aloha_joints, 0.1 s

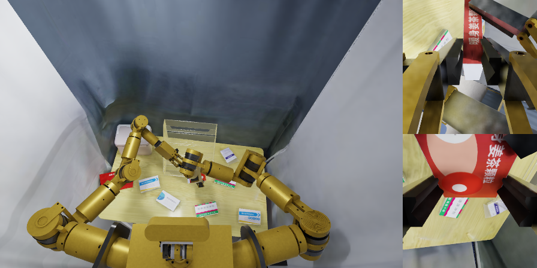R joints -27 106 33 -66 23 117 -29, 384 -64 194, 32 -17 -93, 94 19 29, 60. L joints 11 108 -140 -29 -5 112 -3, 397 2 226, -43 -73 -52, -16 -51 85, 19. Camera -111 -49 1466, 52 -1 -86, 1 -100 2
[0.191, 1.878, -2.444, -0.513, -0.087, 1.950, -0.048, 0.21, -0.478, 1.848, 0.577, -1.152, 0.401, 2.047, -0.505, 0.66]

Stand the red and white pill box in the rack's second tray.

[0.191, 1.878, -2.444, -0.513, -0.088, 1.951, -0.051, 0.14, -0.477, 1.850, 0.577, -1.154, 0.402, 2.050, -0.503, 1.00]
